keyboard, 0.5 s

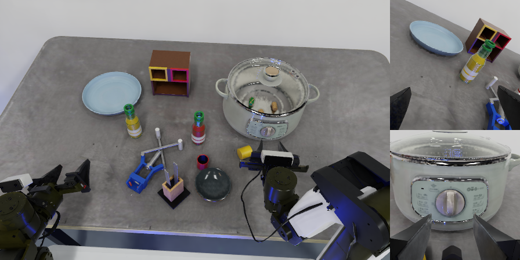R 211 635 410, 10 17 98, 100 0 -10, 43. L -291 607 324, 21 24 95, 89 -45 -8, 88. Camera 726, 1 81 58, 100 -1 0

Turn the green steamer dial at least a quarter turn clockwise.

R> d1 f3 w17 x1
